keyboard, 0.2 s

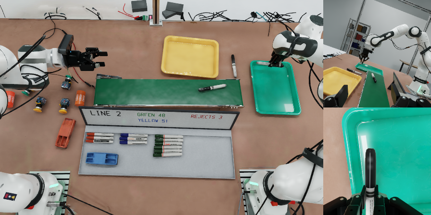R 647 1020 643, -3 100 2, -13 2 -99, 17. L -232 832 537, 100 0 1, 1 -35 -94, 76. Camera 1092, 3 94 34, 100 -3 0

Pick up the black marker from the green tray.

R> a38 r12 w3 q16 x17
